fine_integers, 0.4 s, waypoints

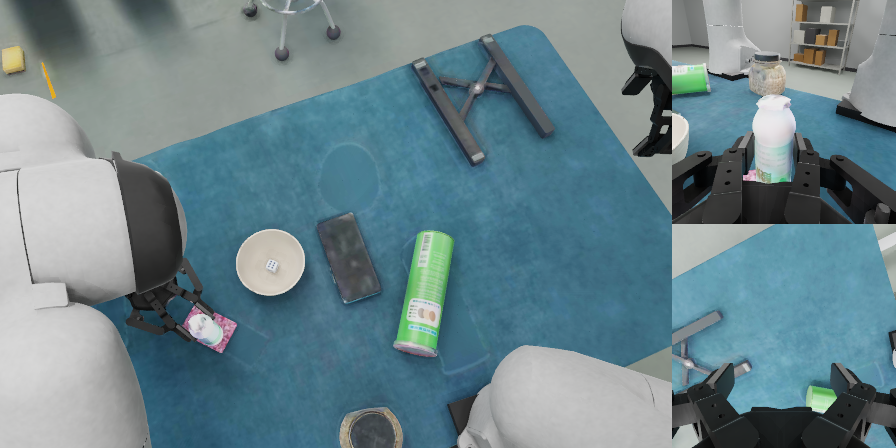R 321 -461 315, 0 0 -100, -94 34 0, 85. L 293 184 69, -79 -57 -23, -58 81 0, 33. Camera 83 17 891, 35 -11 -93, -29 -96 0
32098,-46133,31539,18111,-25661,-15,8454,29266,18448,6908,5650,-17403,4385,3334

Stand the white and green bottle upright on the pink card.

32119,-46149,31555,18231,-25644,-175,8478,29301,18422,6814,5667,-17484,4354,32
